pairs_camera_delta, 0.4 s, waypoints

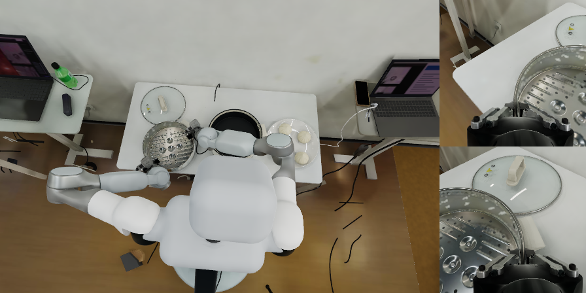R -182 -95 1404, -43 -20 88, 76 -61 23, 10. L -398 78 1336, -43 -20 88, 76 -61 23, 10. Camera 1359, 1 -35 -94

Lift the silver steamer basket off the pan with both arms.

R: position x=-2 y=+2 z=+3 rotation rx=-0.2 ry=-0.1 rz=+0.1 grip=-10 | L: position x=+0 y=+3 z=+4 rotation rx=-0.3 ry=-0.1 rz=+0.0 grip=-10
